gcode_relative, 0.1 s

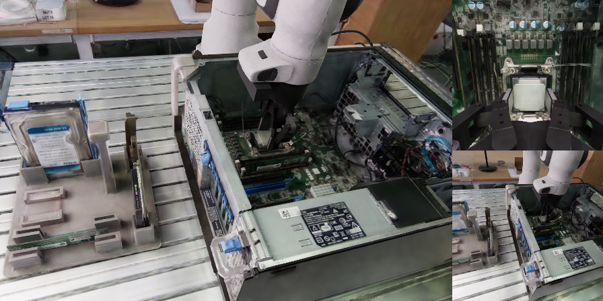R 284 183 51, -4 -4 -100, -81 -58 6, 42. Camera 791 213 485, -69 -15 -71, -33 94 12

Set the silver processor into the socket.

G91 G1 X0.7 Y-0.3 Z-1.2 A0.0 B0.0 C0.0 S1.9
